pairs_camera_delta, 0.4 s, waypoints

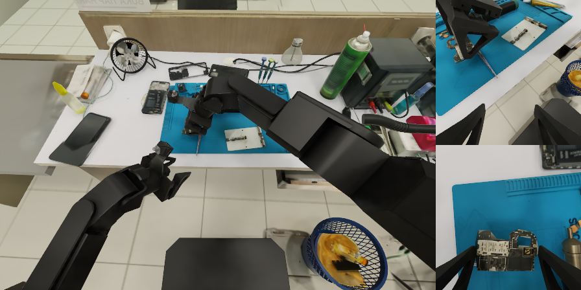R -85 -71 631, -48 36 80, 13 -88 46, 74. L -104 63 527, 54 -19 82, 73 58 -35, 58. Base. Camera 569, -1 -50 -87

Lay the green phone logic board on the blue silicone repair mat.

R: position x=-22 y=+2 z=+8 rotation rx=-0.2 ry=+0.6 rz=+2.3 grip=-11 | L: position x=+1 y=-2 z=-3 rotation rx=+0.4 ry=+0.2 rz=+0.1 grip=+2 | base forward=+0 left=+0 turn_left=+0.0
